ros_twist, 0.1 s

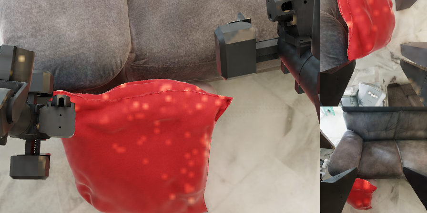R 359 -254 452, 76 -1 -65, -1 -100 1, 86. L 346 115 139, 2 -13 -99, -97 22 -5, 86. Camera 148 -60 991, 23 -5 -97, -21 -98 0

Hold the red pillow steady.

right_twist: {linear: {x: 0.113, y: 0.025, z: -0.119}, angular: {x: 0.12, y: 0.36, z: -0.05}}
right_gripper: {position: 0.086}
left_twist: {linear: {x: 0.000, y: 0.000, z: 0.000}, angular: {x: -0.02, y: 0.00, z: 0.06}}
left_gripper: {position: 0.086}
